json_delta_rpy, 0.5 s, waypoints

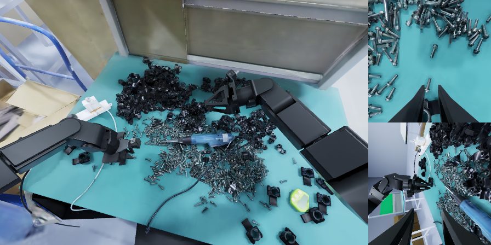R 540 -61 181, -3 92 -39, 15 -38 -91, 38. L 413 221 43, -1 -39 -92, -100 3 0, 18. Base. Camera 218 25 629, 50 0 -87, 0 -100 0

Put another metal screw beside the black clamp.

{"right": {"position": {"x": 0.1, "y": -0.1, "z": 0.0}, "rotation": {"roll": 0.0, "pitch": 0.0, "yaw": -0.1}, "grip": 0.39}, "left": {"position": {"x": 4.9, "y": -3.8, "z": -29.2}, "rotation": {"roll": 0.3, "pitch": -0.4, "yaw": -0.9}, "grip": 0.19}, "base": {"forward": 0.0, "left": 0.0, "turn_left": 0.1}}
